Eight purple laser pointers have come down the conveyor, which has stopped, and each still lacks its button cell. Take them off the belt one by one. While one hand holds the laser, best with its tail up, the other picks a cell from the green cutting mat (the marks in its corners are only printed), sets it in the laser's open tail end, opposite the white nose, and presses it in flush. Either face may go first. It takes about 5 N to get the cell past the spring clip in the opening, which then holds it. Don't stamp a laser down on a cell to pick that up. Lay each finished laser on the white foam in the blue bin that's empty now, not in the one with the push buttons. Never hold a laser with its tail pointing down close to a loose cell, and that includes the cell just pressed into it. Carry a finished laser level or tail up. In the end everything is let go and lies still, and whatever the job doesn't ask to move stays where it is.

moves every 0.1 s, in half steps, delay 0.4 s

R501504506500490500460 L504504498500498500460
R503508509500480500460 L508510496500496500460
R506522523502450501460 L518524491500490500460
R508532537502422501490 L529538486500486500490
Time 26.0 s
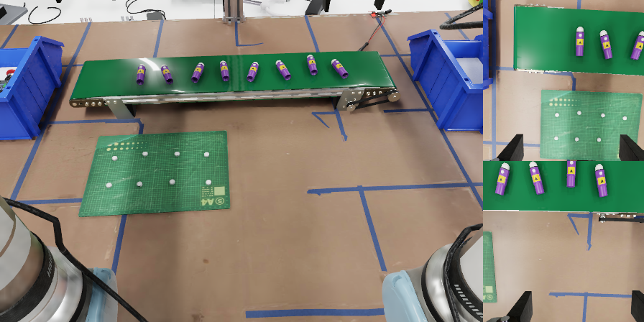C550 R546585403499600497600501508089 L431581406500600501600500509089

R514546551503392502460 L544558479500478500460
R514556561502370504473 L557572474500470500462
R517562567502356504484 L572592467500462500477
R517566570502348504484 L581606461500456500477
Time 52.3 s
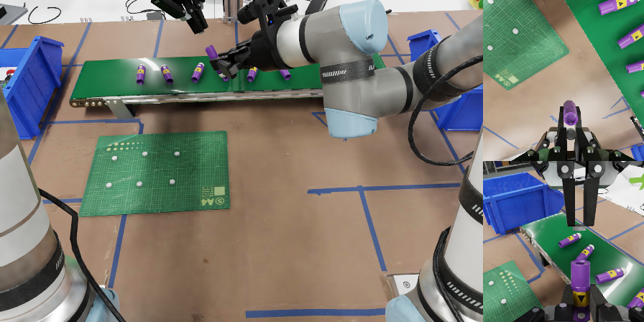C550 R484610406427550546553500585018 L479595409542587473553500585010

L504510498
L508520496
L510532492
L513538492
L513536492
L512532494
L509526494
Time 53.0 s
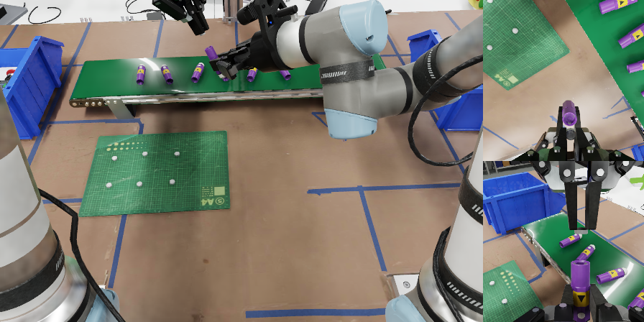C550 R484610406427550546553500585018 L480596408542587473553500585010

L509520494
L505514496
L504508498
L503504499
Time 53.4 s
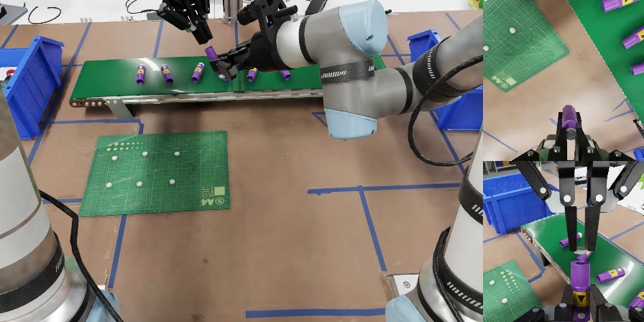C550 R484610406427550546553500585018 L481600407542587473553500585010

hold
hold
hold
hold
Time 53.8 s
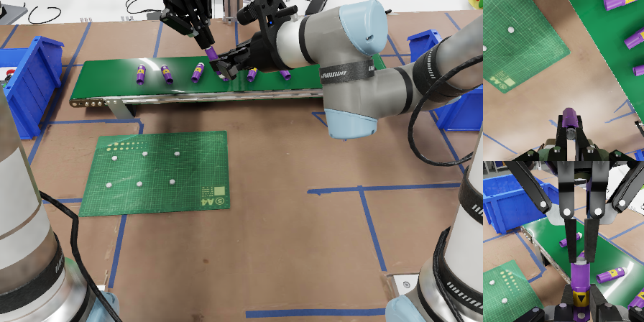C550 R484610406427550546553500585018 L482602407542587473553500585010

hold
L500502500500500500514
L500500500500500500509
L500500500500500500509
L501500498500500500509
L497496501500500500507
L493490503
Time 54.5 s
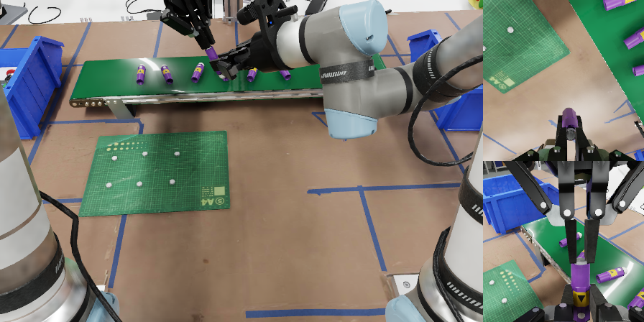C550 R484610406427550546553500585018 L482602407542587473553500585010

L489490505
L486490510
L486490510500500500481
L490494508500500500481
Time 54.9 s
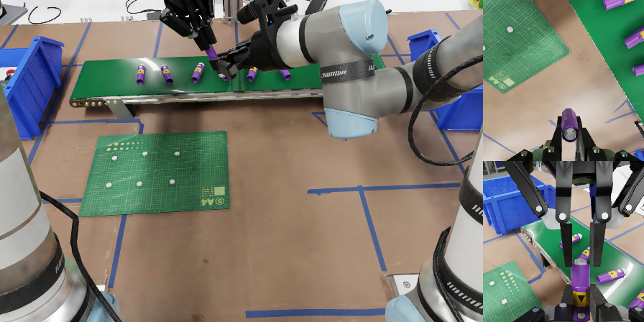C550 R484610406427550546553500585018 L482602407542587473553500585019

L494498505500500500481
L496502502
L500506500500500500490
L501508498
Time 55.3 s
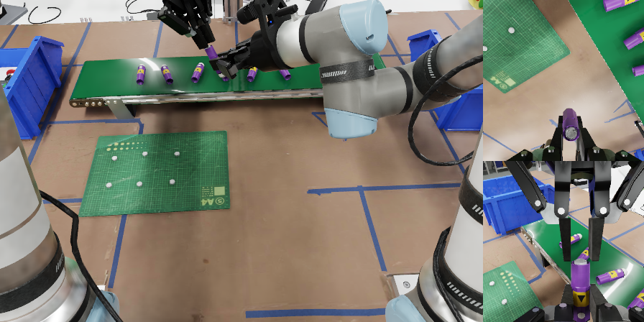C550 R484610406427550546553500585018 L481601407543586473553500585019

L503510499
L504512498
L504508498
L503506499
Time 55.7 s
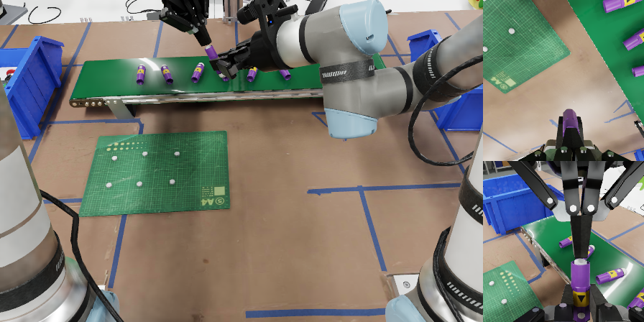C550 R484610406427550546553500585018 L481601407543586473553500584000

hold
hold
hold
hold
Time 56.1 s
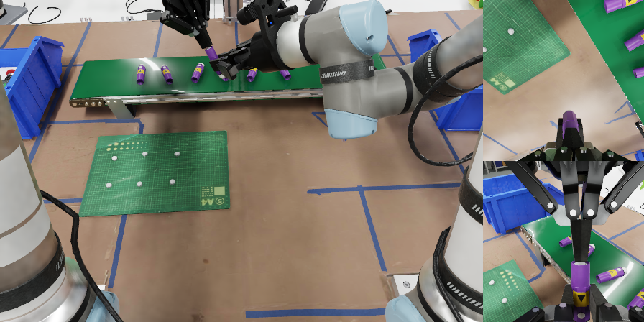C550 R484611406427550546553500585018 L481603407542586473553500585000

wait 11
L496492502
L492482504
R513498502499500497490 L488480506
R527498504499500494490 L487478508
R568500511499498487490 L481476514
R603502513498496479490 L477474516
R650502519496492471490 L471472517502500501500
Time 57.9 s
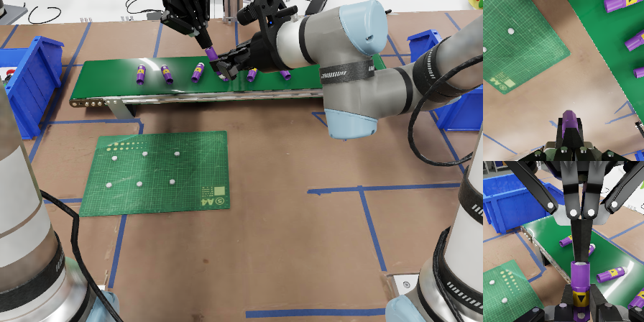C550 R484611406427550546553500585018 L481602407542586473554500584000

R687502522495490465490 L467472516503500502500
R713502523494486459490 L467482509504500505500
R727502523492486458490 L467492502506500509500
R734502523492484455490 L471504490509500511500
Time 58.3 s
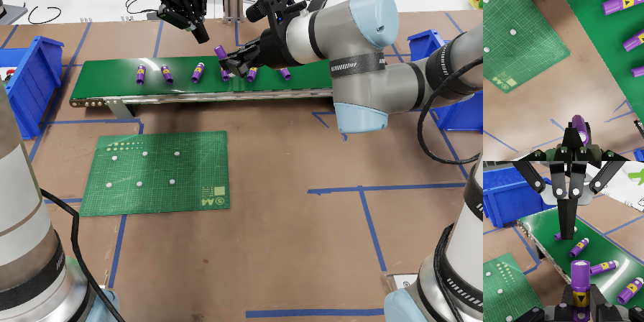C550 R491610407429554545553498585018 L480600408543586473554500584000

R737502523491482457490 L473518479510500514500
R740500522489482456490 L474534467512500518500
R740500522489482456490 L475546459514500522500
R742500523489480456490 L473558447518500527500
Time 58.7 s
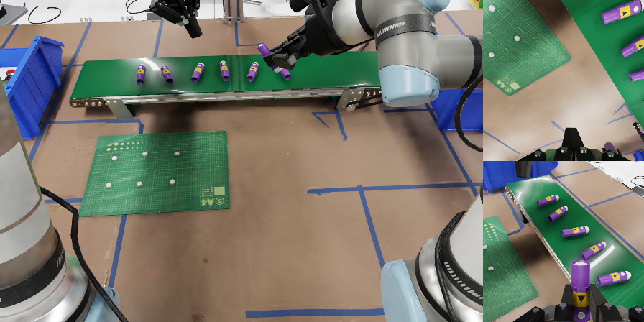C550 R515611410437566541547492588018 L476598409541587473554500584000

R742500523488480458490 L472568439521500529500
R743500522486480457490 L469576432522500532500
R743500522486478457490 L468582430523500533500
R743502522485478458490 L467588431522500532500
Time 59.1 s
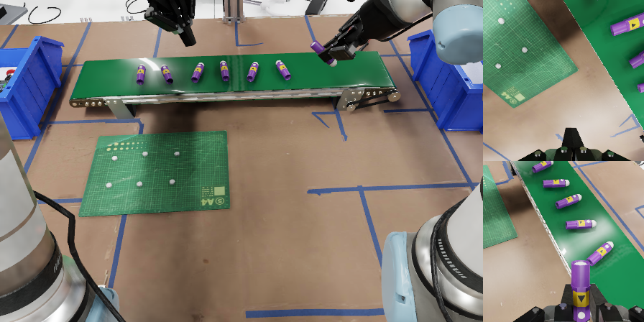C550 R544611414448578534539487591018 L473602406535591477554500584000

R743500524485478458490 L469592432522500532500
R743500524482478459490 L470598438520500531500
R743500524482478459490 L472602442520500528500
R743502524481478460490 L476602450517500524500
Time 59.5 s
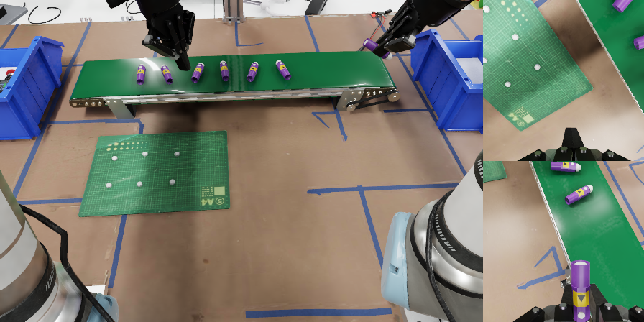C550 R573612417460588526529485595018 L470611398523596485554500584000

R743502524481476460490 L479602456514500522500
R740508525480476462490 L484596467510500517500
R739512524479476464490 L487592474508500513500
R711542522481480468490 L491584482506500509500
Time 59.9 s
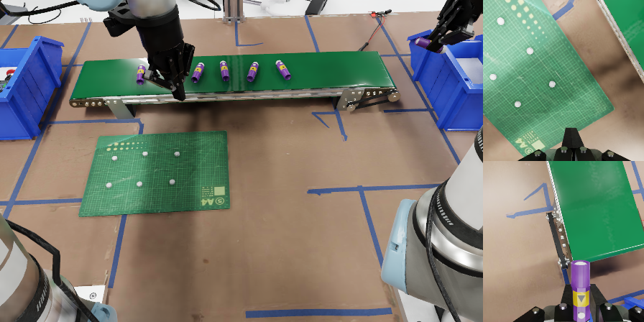C550 R602612421475595517517487598018 L466623390510599493554500584000

R686572519483482471490 L492576487505500506500
R637620512488488479490 L494562491
R598660509491492484490 L496552495
R560676505494494491490 L497538498
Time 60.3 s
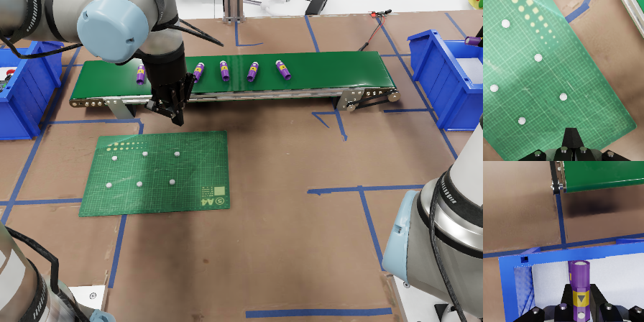C550 R630613424489599507506493600018 L465635386502600498554500584000

R532682500496498495490 L498528499
R516656499 L499518502
R507630497 L499510502
R504598498 L499506502
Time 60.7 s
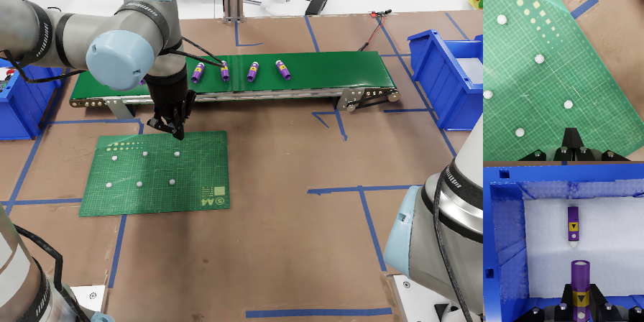C550 R649625426499600502500498600018 L464643384501600500554500584000

R502574497
R502548497
R502530497
R502516497498500499515 L499498502500500500526
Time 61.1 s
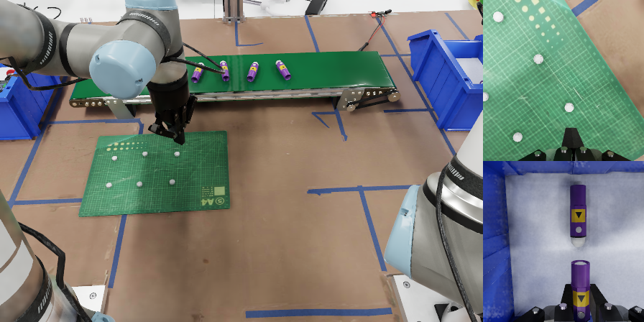C550 R652644426500600501499499600018 L464646384500600500554500584000

R501508498498500499515 L500498500500500500526
R501504498500500500515 L500498500500500500526
R500502500500500500515 L500498500500500500526
R498500499500500500508 L500498500500500500516
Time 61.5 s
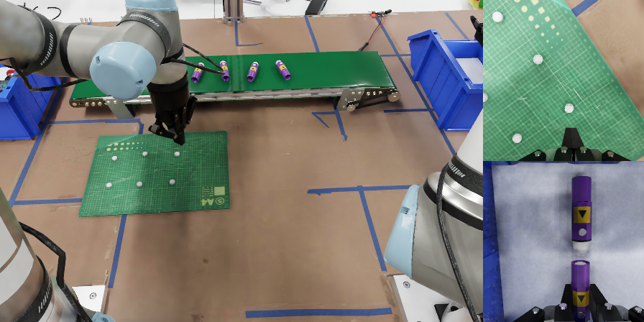C550 R652651426500600500499500600018 L464647384500600500554500584000

hold
hold
hold
hold
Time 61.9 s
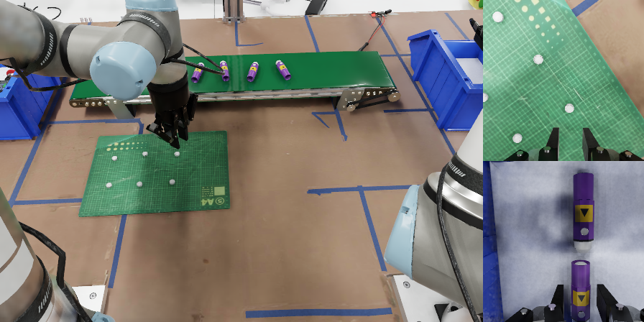C550 R652652426501600500499500600033 L464647384500600500554500584026

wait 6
R502486501
R502470501
R502428501
R502390501
R496346502500496500500
R489314502
R462318505500484500500
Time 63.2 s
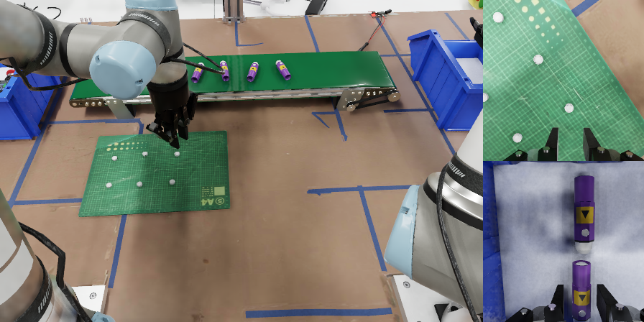C550 R652650426501600500499500600033 L464646384500600500554500584026

R436330509500474500500
R388376518500454500500
R350416523500438500500
R314456530500422500500
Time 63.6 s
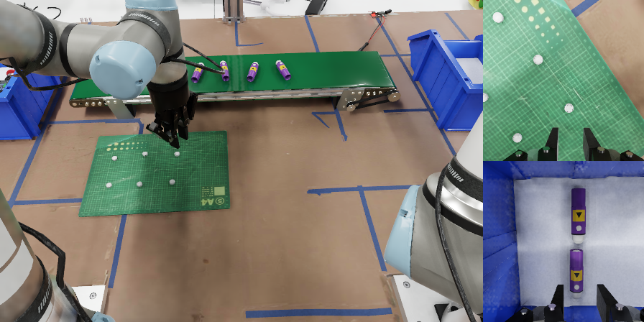C550 R651634426501600500498500600033 L464646384500600500554500584026

R290484533500414500500
R276504535500408500500
R268514534500404500500
R265520534500404500500
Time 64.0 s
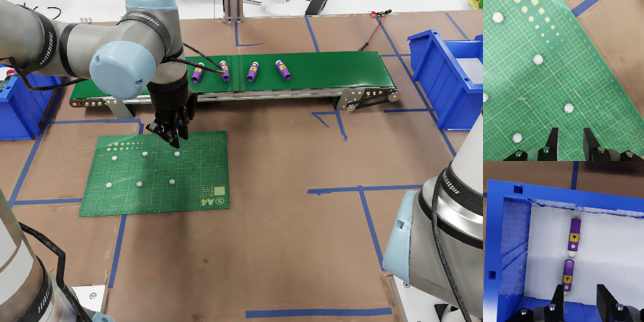C550 R640618428501600500481500598033 L464646384500600500554500584026

R264522536500402500500
R264524536500402500500
R262524538500402500500
R262524538500402500500
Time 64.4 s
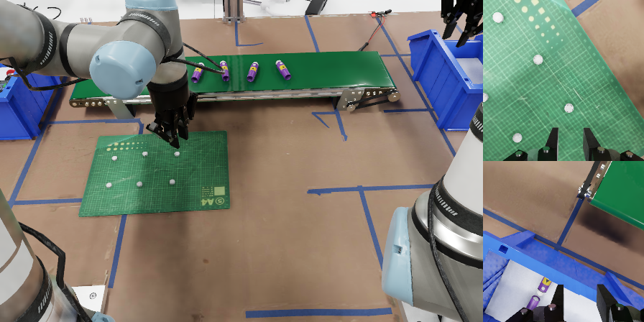C550 R613617432501600500447500585033 L464646384500600500554500584026

R261524539500402500500
R261524539500402500500
R261524539500402500500
R269524535500406500500
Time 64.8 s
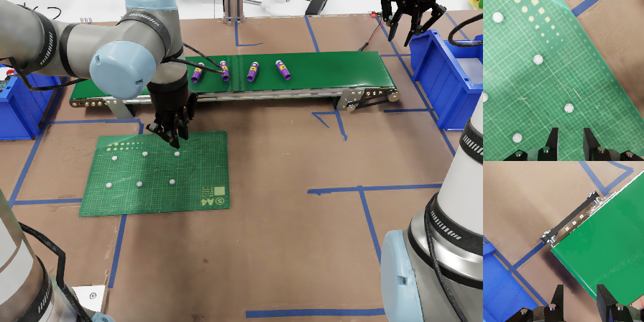C550 R585619437500600500417500556033 L464646384500600500554500584026

R278524534500410500500
R304520530500420500500
R329518526498430499500
R370514520498446499500
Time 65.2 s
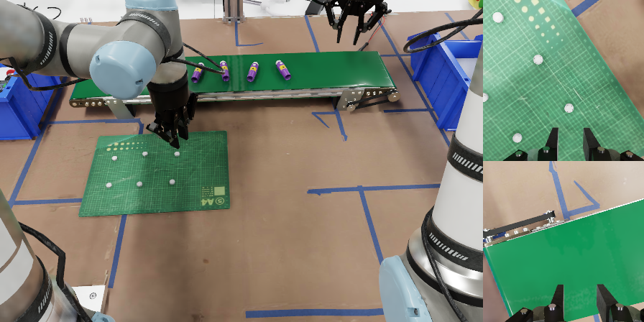C550 R556622442500600500402500518033 L464646384500600500554500584026

R402512515498460499500
R438510508500474500500
R464506507500486500500
R481504504500492500500
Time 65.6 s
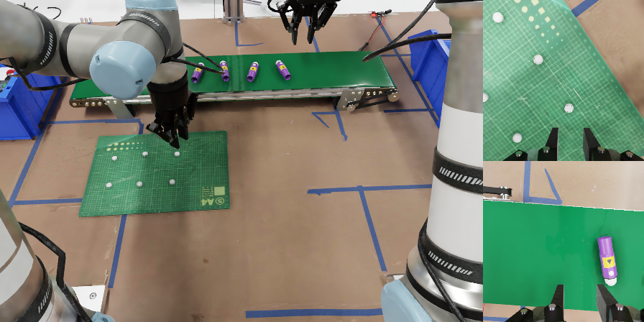C550 R532624445500600500401500484033 L464646384500600500554500584026

R491504503
R496504502
hold
hold
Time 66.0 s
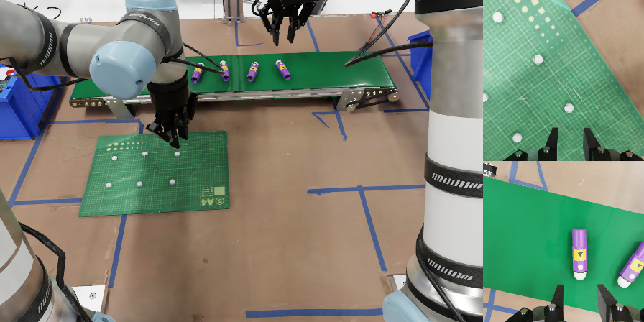C550 R523625447500600500404500471033 L464646384500600500554500584026

hold
hold
hold
hold
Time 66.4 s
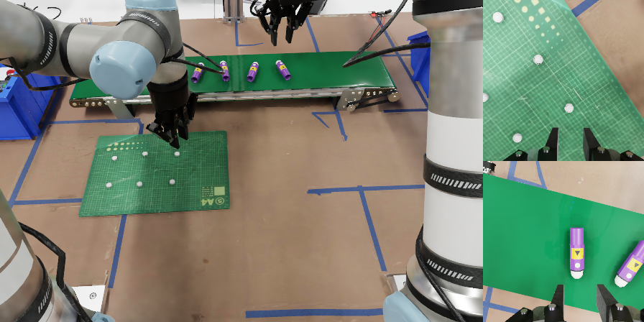C550 R522625447500600500405500470033 L464646384500600500554500584026

hold
R503510492 L496510502
R505520486 L492520504
R508544471 L487538508
R511564459 L482554512
R510570461 L483556510
R509572465500498500500 L485554507
R507562476 L489544505
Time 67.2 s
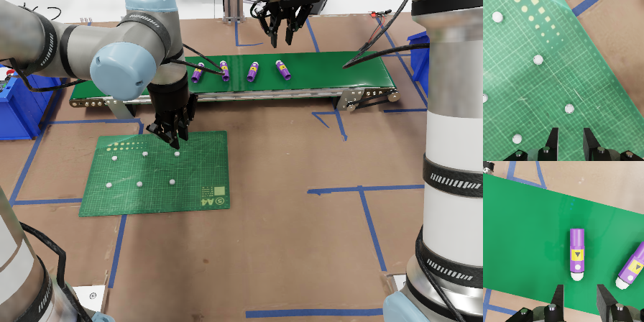C550 R522627446500600500405500470033 L464647384500600500554500584026

R506554485 L493538503
R504538491 L496526502
R505526493 L499516502
R502516497 L499508502
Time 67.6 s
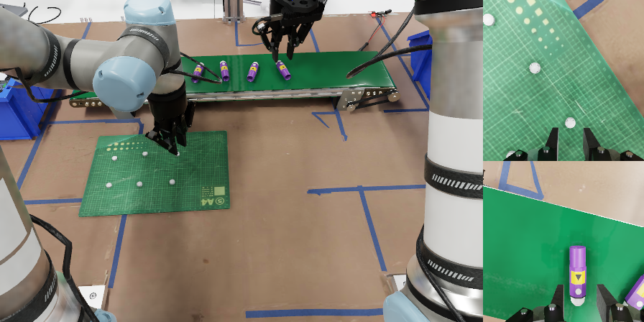C550 R523635442500600500405500470033 L462654385500600500554500584026

R502508497 L499504502
R501504498
hold
hold
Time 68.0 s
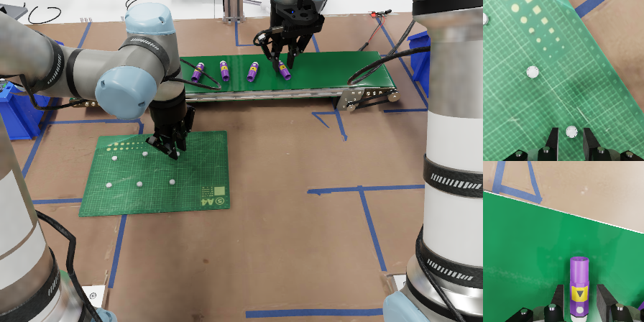C550 R523640441500600500405500469033 L461657386500600500554500584026

hold
R501502498500500500468 L500500500500498500474
R500500500500500500468 L500500500500500500474
R500500500500500500468 L500500500500500500474
hold
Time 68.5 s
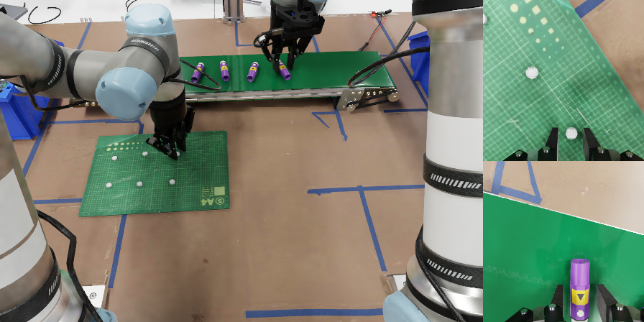C550 R524640440500600500405500469033 L461657386500600500554500584026

R500498500500500500482 L500500500500500500484
R500498500500500500483 L500500500500500500490
R500486500500500500483 L500492500500500500490
R500472500500500500483 L500486500500500500490
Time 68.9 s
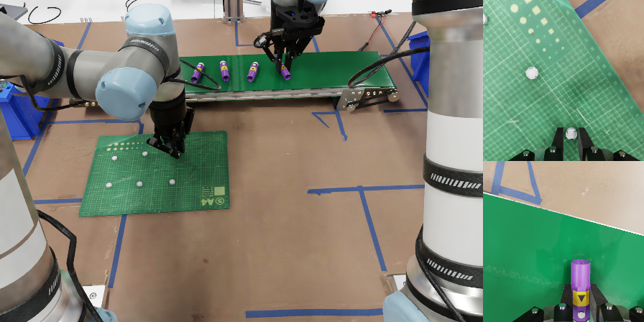C550 R524641440500600500405500469018 L461657386500600500554500584013

R498434499500504500490 L500464500
R495400497502510501490 L502442501
R485388487502532501490 L502410504
R473386476502554501490 L501386506
R455408459500586500490 L505362511498500496490
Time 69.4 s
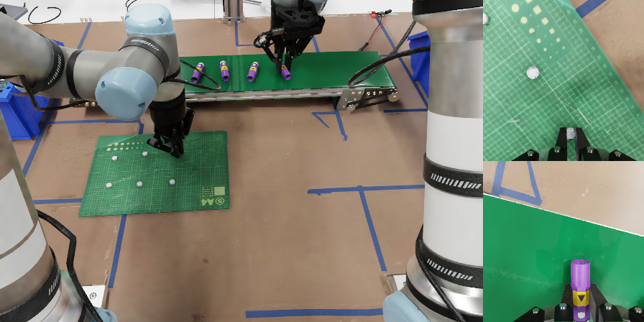C550 R524640440500600500405500469018 L461657386500600500554500584010

R443430449500612500490 L506346516496500495490
R433448439501632503490 L511338527494500488490
R427460433503644507490 L512332535491500484490
R424468431505648518490 L518334549486500478490
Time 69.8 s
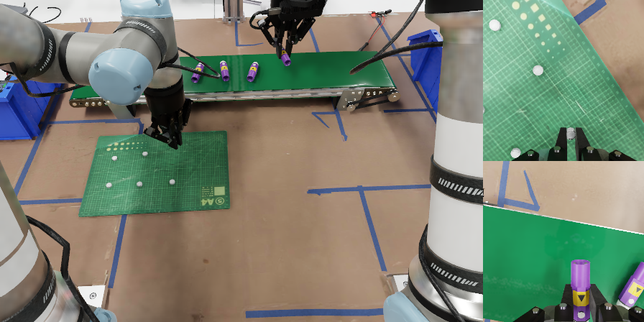C550 R522628439500600500402500480018 L461648386500600500554500584010

R421472428507648529490 L521336558484500474490
R420474430508644545490 L527342570479500466490
R420474430509640557490 L530346579477500462490
R420474430508632573490 L533358586477500460490
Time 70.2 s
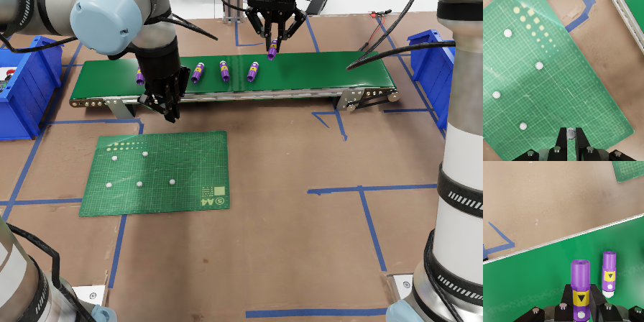C550 R515621432499600500405499531018 L462630389504600497554500584010

R421472431509626586490 L534366589475500459490
R421470431503618597490 L536384581477500462490
R423470432499610607490 L538398572478500465490
R425468433492600614490 L545426555482500470490
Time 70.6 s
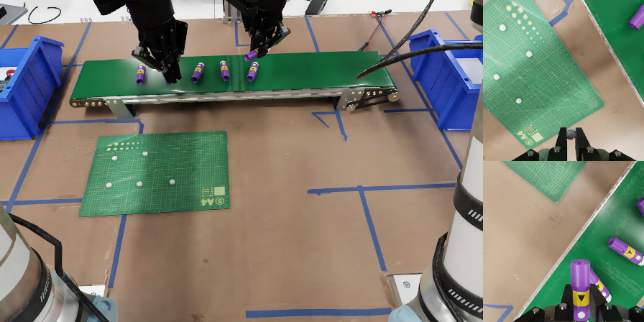C550 R506618424486599509442484580018 L465611396517598489554500584010

R427468433487592617490 L549448541484498474490
R437468437484578611490 L554476520488498479490
R443470441481564601490 L555498504491500484490
R456478450483546581490 L547510496494500491490
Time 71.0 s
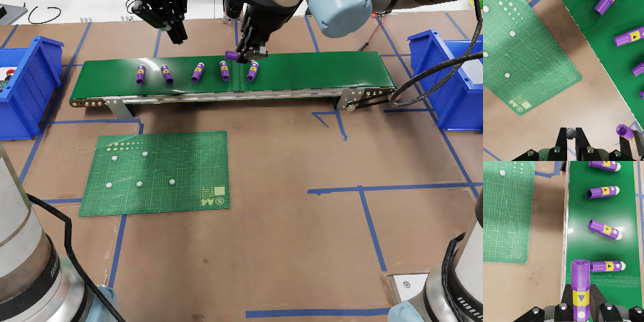C550 R496615417458587526498470595018 L470597406532592479554500584010

R468484461486532563490 L538514490496500495490
R479490474490518539490 L527512492
R489494485493510524490 L516508494
R494496491496504512490 L509506497
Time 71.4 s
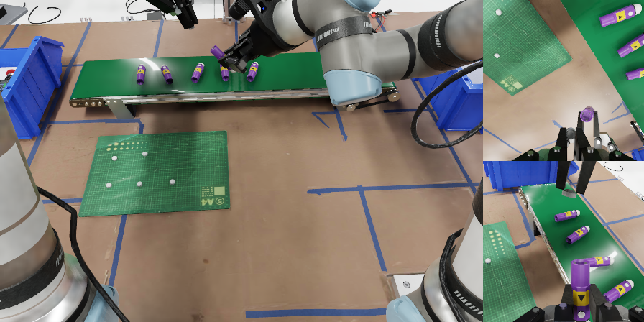C550 R488612410435563542542485589018 L475593410541588474553500585010

R496498495498502506490 L507502497
L504502498
hold
hold
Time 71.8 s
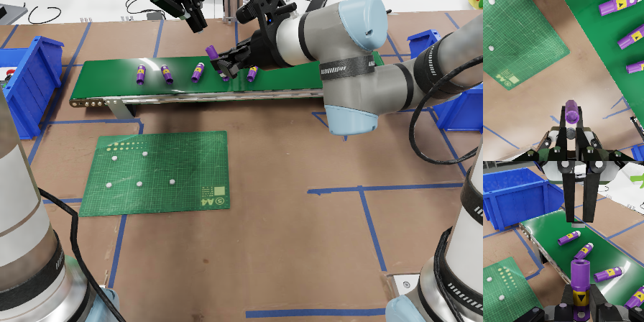C550 R485610406428551546553498585018 L479594409542587473553500585010

hold
hold
hold
hold
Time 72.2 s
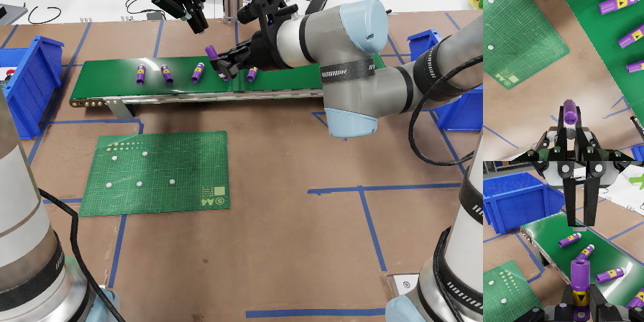C550 R484610406427550546554500584018 L479595409542587473553500585010

L503510499
L505520496
L509530494
L513538492
L513536492
L512532494
L509526494
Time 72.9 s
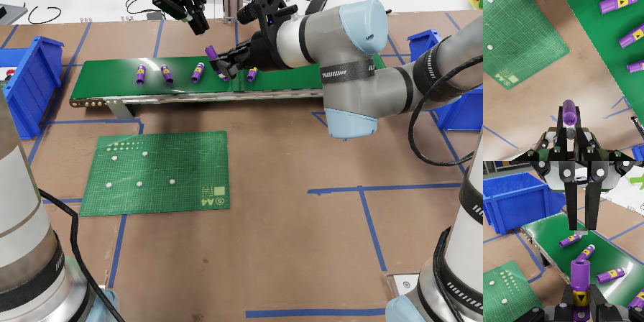C550 R484610406427550546553500585018 L480596408542587473553500585010

L509520494
L505514496
L504510498
L503506499
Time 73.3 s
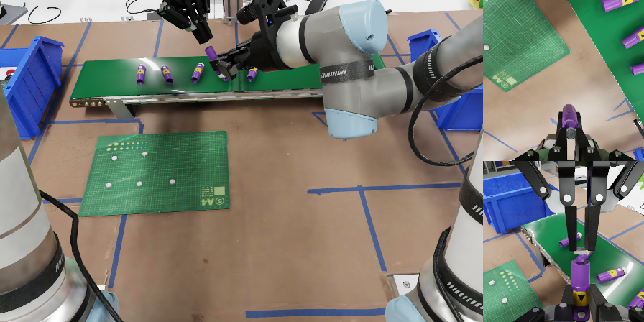C550 R484610406427550546553500585018 L481600407542587473553500585010

hold
hold
hold
hold
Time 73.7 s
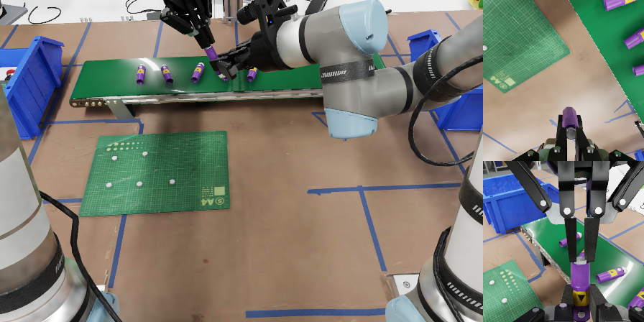C550 R484610406427550546553500585018 L482602407542587473553500585010

hold
L501500498500500500514
L501500498500500500509
L501500498500500500509
L501500498500500500509
L498496499500500500507
